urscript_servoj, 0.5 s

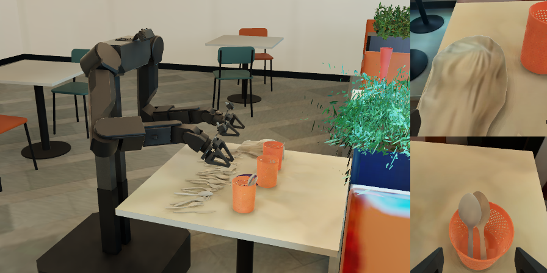R joints -38 45 58 -98 -55 -40 29, 548 -259 178, 85 5 -52, 9 -99 5, 56. L joints -4 -6 2 104 4 1 -32, 440 251 117, 92 5 -38, 4 -100 -2, 99. Camera 1003 -1722 833, -33 88 -34, 94 35 0
servoj([-0.6709, 0.7898, 1.0147, -1.7174, -0.9590, -0.6896, 0.5104]) # right
rq_move(113) # right
servoj([-0.0772, -0.0974, 0.0394, 1.8223, 0.0735, 0.0173, -0.5640]) # left
rq_move(3) # left

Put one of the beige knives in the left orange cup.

servoj([-0.7324, 0.9313, 1.0415, -1.6598, -1.0790, -0.3758, 0.8073]) # right
rq_move(151) # right
